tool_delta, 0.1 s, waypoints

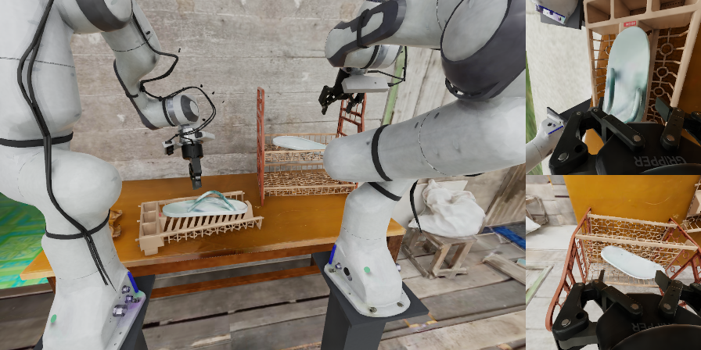R 263 138 880, -7 88 47, -98 2 -19, 88. L -239 396 779, 15 87 -47, -36 49 80, 88. Camera 535, 0 40 92, 100 0 0

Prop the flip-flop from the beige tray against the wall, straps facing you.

L498502550501502500500
